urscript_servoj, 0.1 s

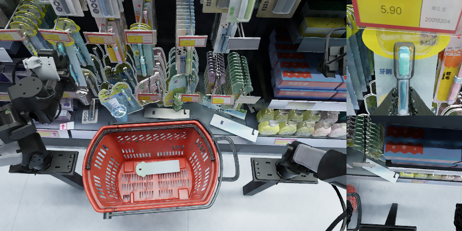R joints -22 62 93 -93 -10 -21, 188 -441 736, 48 0 -88, 2 -100 2, 94. L joints -55 31 19 6 -54 -6, 238 297 665, 100 -3 -7, -3 -100 2, 13. Camera -206 -25 1222, 45 0 -90, 3 -100 2
servoj([-0.3899, 1.0872, 1.6187, -1.6233, -0.1768, -0.3745]) # right
rq_move(0) # right
servoj([-0.9558, 0.5481, 0.3284, 0.1105, -0.9372, -0.1072]) # left
rq_move(219) # left

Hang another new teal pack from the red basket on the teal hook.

servoj([-0.9444, 0.5734, 0.3425, 0.1063, -0.9337, -0.1092]) # left
rq_move(255) # left
